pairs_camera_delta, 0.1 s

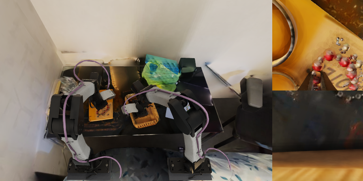R -10 144 933, -37 59 72, -34 -80 49, 30. L -202 92 942, 7 47 88, 63 66 -41, 7. Camera 893, 1 -52 -86

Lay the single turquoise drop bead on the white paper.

R: position x=+4 y=+5 z=+3 rotation rx=+0.0 ry=+1.0 rz=-0.5 grip=-20 | L: position x=+0 y=+0 z=+0 grip=+13
